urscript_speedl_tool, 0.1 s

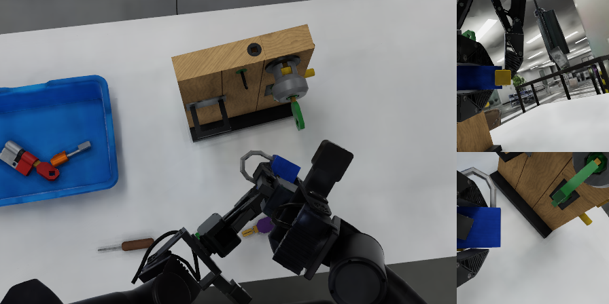R 93 1012 180, -5 87 49, 88 27 -40, 53. L 83 1012 167, 74 -3 67, -19 95 25, 28. Camera 1178, 0 98 22, 100 0 0

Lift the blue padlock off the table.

speedl(in_tool([0.000, 0.000, 0.000, 0.00, 0.00, 0.00]), a=5) # right
rq_move(225) # right
speedl(in_tool([0.000, 0.000, 0.000, 0.05, 0.03, -0.01]), a=5) # left
rq_move(255) # left
